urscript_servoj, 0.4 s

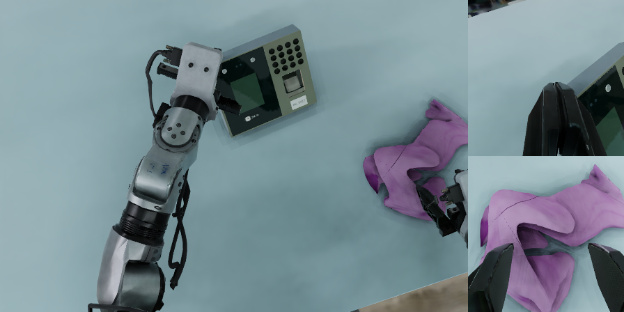R joints 26 -38 -37 -34 41 48 24, 186 -308 60, 73 5 -68, 7 -100 -1, 59. L joints -70 17 -32 28 -41 36 3, 449 -34 118, 75 -51 -41, -57 -82 -1, 0. Camera 168 18 847, 18 -5 -98, -27 -96 0
servoj([0.4588, -0.6623, -0.6399, -0.5860, 0.7228, 0.8337, 0.4125]) # right
rq_move(72) # right
servoj([-1.2222, 0.2962, -0.5665, 0.4913, -0.7243, 0.6286, 0.0540]) # left
rq_move(255) # left

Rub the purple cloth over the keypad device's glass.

servoj([0.5584, -0.7702, -0.6339, -0.3846, 0.5858, 0.5133, 0.7722]) # right
rq_move(39) # right
servoj([-1.2078, 0.2958, -0.5735, 0.4935, -0.7304, 0.6510, 0.0565]) # left
